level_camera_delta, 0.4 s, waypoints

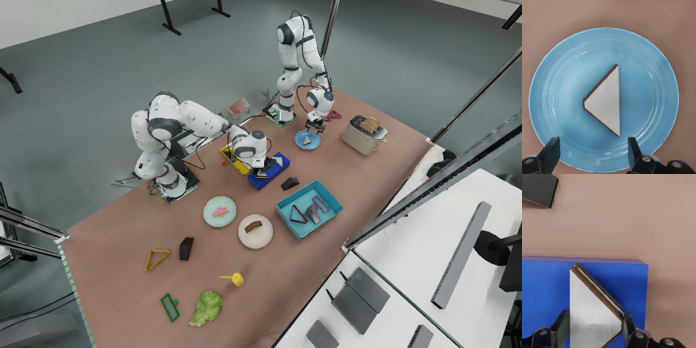R -9 1101 736, 0 100 0, -72 0 -69, 52. L 390 1112 1114, -6 99 12, -93 -10 35, 65. Camera 1204, 0 83 55, 100 0 0

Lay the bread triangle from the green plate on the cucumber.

R499499500500500501513 L500500500500500500499
